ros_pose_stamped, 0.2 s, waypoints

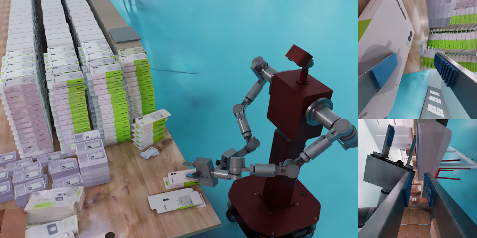R 489 54 30, 92 38 0, 0 0 -100, 21. L 629 20 74, 50 -79 -36, 19 -31 93, 63. Base. Head 0 54. Camera 1169 1293 1339, -30 -77 -56, -93 36 0
right_pose: {position: {x: 0.4895, y: 0.0540, z: 0.0297}, orientation: {x: -0.588, y: 0.392, z: -0.393, w: 0.588}}
right_gripper: {position: 0.0208}
left_pose: {position: {x: 0.6294, y: 0.0202, z: 0.0739}, orientation: {x: 0.794, y: 0.228, z: 0.157, w: 0.541}}
left_gripper: {position: 0.0633}
base: {forward: 0.0000, left: 0.0000, turn_left: 0.000}
head: {pan: 0.000, tilt: 0.947}

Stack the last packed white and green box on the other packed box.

right_pose: {position: {x: 0.4927, y: 0.0542, z: 0.0301}, orientation: {x: -0.588, y: 0.392, z: -0.393, w: 0.588}}
right_gripper: {position: 0.0202}
left_pose: {position: {x: 0.6295, y: 0.0203, z: 0.0739}, orientation: {x: 0.794, y: 0.228, z: 0.157, w: 0.541}}
left_gripper: {position: 0.0640}
